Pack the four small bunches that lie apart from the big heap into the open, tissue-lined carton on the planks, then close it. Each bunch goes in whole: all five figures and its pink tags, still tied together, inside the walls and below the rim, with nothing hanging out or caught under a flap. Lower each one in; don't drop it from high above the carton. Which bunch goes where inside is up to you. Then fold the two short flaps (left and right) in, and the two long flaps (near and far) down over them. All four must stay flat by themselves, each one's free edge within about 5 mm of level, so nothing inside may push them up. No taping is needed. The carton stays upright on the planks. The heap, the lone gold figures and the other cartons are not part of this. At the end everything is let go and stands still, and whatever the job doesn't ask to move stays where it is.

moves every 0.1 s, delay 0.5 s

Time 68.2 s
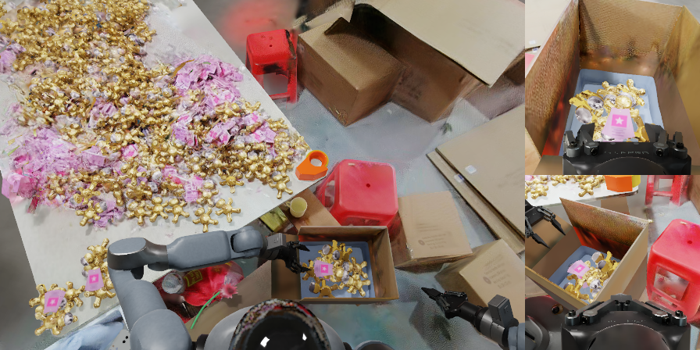C565 R626769275456576549584515553000e615692162 L544802303575566493502487401071e403727286

L443462505498492499500
L441470499498491500500
L439476497498491502500
L437484489497491503500
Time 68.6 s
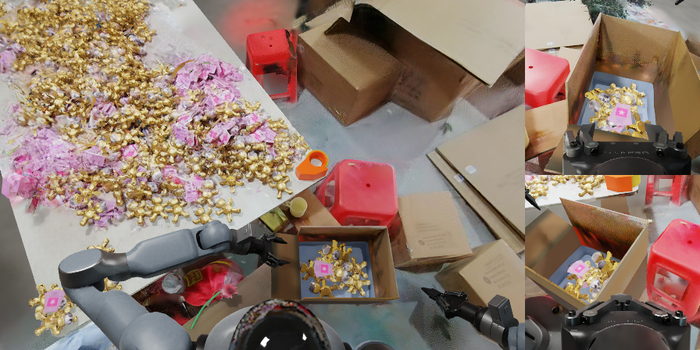C565 R626769275456576549584515553000e615692162 L522784306577564498512482402071e383712273

L435490488497490503500
L433496483496489504500
L432500481495489504500
L432500480496489505500
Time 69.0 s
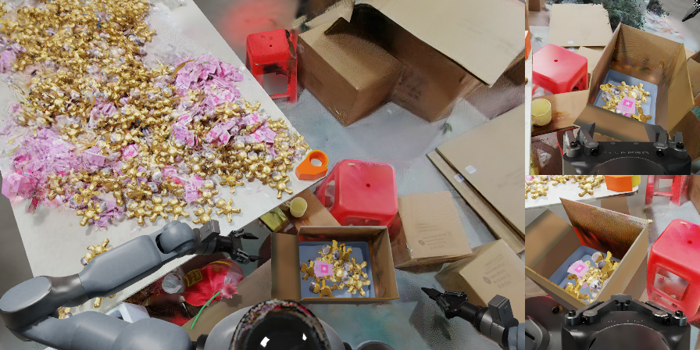C565 R626769275456576549584515553000e615692162 L497771307576564505525479405071e370693252

L430501482496488506500e516444462
L430501483496488506500e520446471
L428502483496489506500
L427502484497488506500
